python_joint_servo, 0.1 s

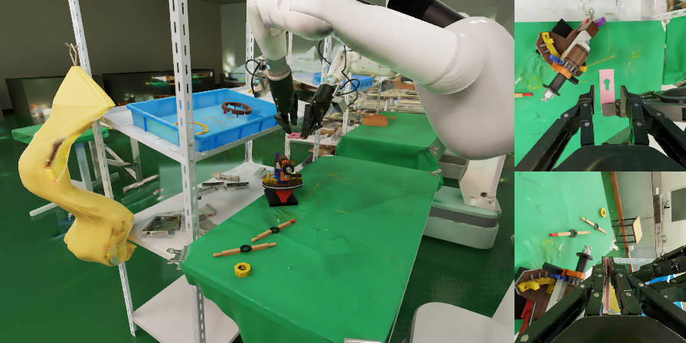R joints 113 -41 -80 74 -42 -69 -59, 388 1 290, 2 83 -56, 26 54 80, 4. L joints -145 59 105 -63 43 76 -112, 432 19 318, 7 -59 -80, -13 -80 58, 35. Camera 2 988 551, 47 -81 -35, -86 -51 0
right.servo_j([1.974, -0.717, -1.404, 1.296, -0.726, -1.196, -1.036])
right.gripper.move(0.004)
left.servo_j([-2.535, 1.025, 1.826, -1.097, 0.757, 1.333, -1.950])
left.gripper.move(0.035)

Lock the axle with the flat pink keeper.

right.servo_j([1.955, -0.696, -1.402, 1.316, -0.715, -1.168, -1.021])
right.gripper.move(0.000)
left.servo_j([-2.554, 1.017, 1.822, -1.076, 0.749, 1.365, -1.942])
left.gripper.move(0.037)
